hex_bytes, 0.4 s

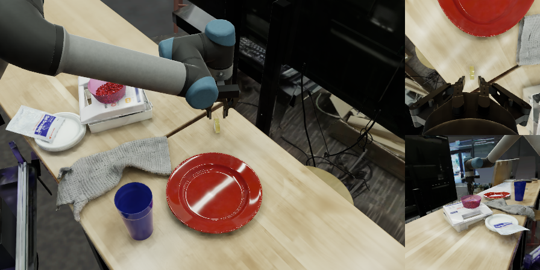R 44 853 860, 0 100 0, -100 0 -9, 36. Camera 924, 0 74 67, 100 0 0

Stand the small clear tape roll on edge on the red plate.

80A8028998048017EA92D
